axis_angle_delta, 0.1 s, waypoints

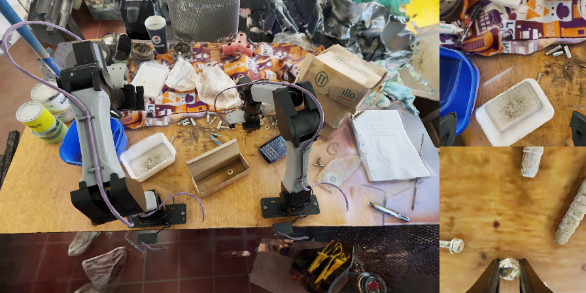R 333 -129 13, -1 -1 -100, 100 -2 -1, 14. L 279 274 293, 45 -1 -89, 1 -100 2, 90. Camera -179 25 874, 45 -3 -89, -7 -100 0

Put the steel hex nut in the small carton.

right position: -0.8 0.5 6.2; rotation: -0.16 0.57 0.81 0.2; gripper: 1.0
left position: 0.0 0.0 0.0
